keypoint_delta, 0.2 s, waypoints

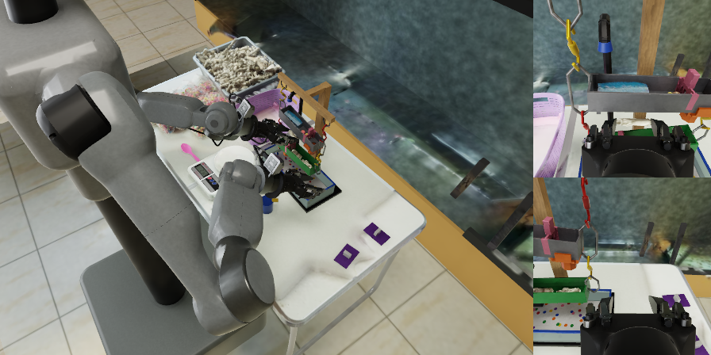R 149 875 689, 70 58 42, 55 -8 -83, 59. L 84 863 888, 76 54 37, 47 -4 -88, 57. Camera 1059, 0 77 63, 100 0 0

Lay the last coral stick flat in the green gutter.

R500500500503500496498500504 L521531488498494521495497504
